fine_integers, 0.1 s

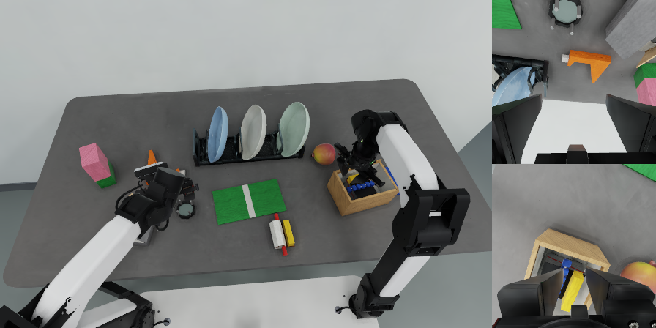R 331 -304 140, 0 2 -100, 84 54 1, 28. L 301 219 181, 65 12 -75, -21 98 -2, 73. Camera -85 25 878, 55 -3 -83, -6 -100 -1
33113,-30442,14033,-15106,-27477,-281,2756,30127,21927,18138,-2699,24095,697,7269

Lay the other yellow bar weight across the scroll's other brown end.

35199,-34389,13039,-17787,-25863,11,2764,26730,16975,16717,-2822,23985,938,7400
